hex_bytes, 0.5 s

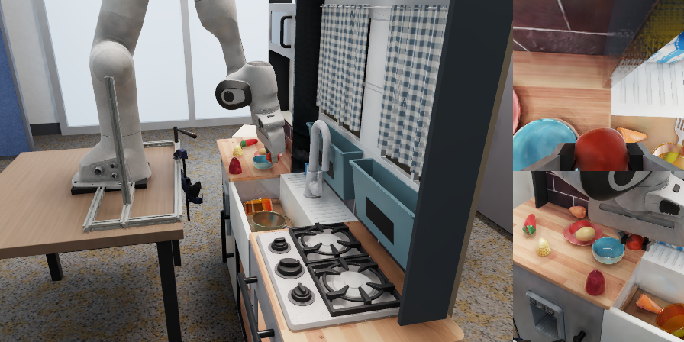R 44 438 1164, 14 99 -1, 23 -4 -97, 36. Camera 494, 0 39 92, 100 1 0

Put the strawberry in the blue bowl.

7F169D7D1820802816924
